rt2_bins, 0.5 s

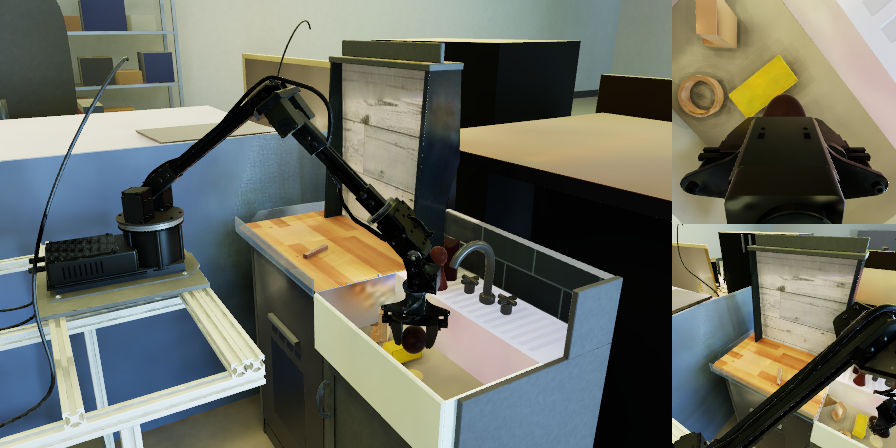R 337 -222 -30, 12 16 -98, 79 -61 0, 39. Camera -112 -847 421, 43 84 -33, 89 -45 -1

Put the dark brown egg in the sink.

0 125 119 113 128 128 128 255
